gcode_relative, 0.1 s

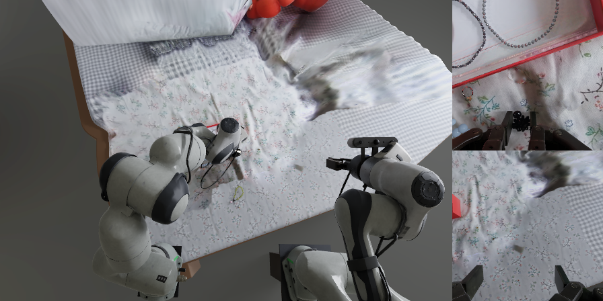R 346 -352 393, 47 0 -88, 4 -100 2, 88. L 474 36 27, 0 0 -100, -9 -100 0, 25. Camera 75 49 1190, 35 -1 -94, 2 -100 2

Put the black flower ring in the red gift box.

T2 G91 G1 X3.2 Y0.8 Z15.1 A-0.1 B-0.1 C0.6 S0.0
